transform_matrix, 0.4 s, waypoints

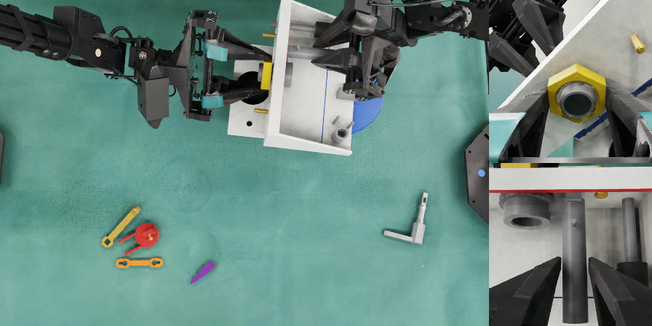R 153 -111 138, 8 68 -73, 99 -13 -1, 17. L 124 -28 134, -8 -100 1, -69 5 -72, 42. Camera -143 22 801, 20 -4 -98, 2 -100 4
right matrix: 0.095 0.992 0.082 0.153 0.720 -0.125 0.682 -0.111 0.687 -0.006 -0.726 0.138; gripper: 0.017
left matrix: -0.718 -0.692 -0.083 0.124 0.066 0.051 -0.997 -0.028 0.693 -0.720 0.009 0.134; gripper: 0.042

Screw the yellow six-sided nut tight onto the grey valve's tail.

right matrix: 0.095 0.992 0.081 0.153 0.720 -0.125 0.683 -0.111 0.688 -0.007 -0.726 0.138; gripper: 0.000
left matrix: -0.902 -0.427 -0.069 0.123 0.072 0.010 -0.997 -0.027 0.427 -0.904 0.022 0.134; gripper: 0.000
